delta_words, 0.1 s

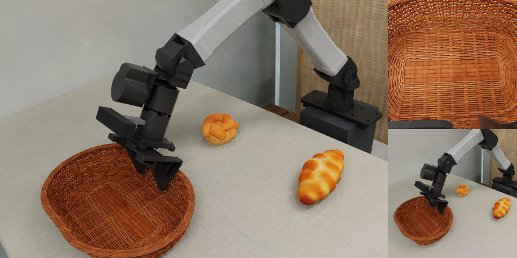R -146 509 605, -43 83 -36, -65 0 76, 74. Camera 548, -6 55 83, 99 11 0

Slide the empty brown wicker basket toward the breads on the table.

R right 33 up 2 away 33 cw 1 tipright 1 close 1
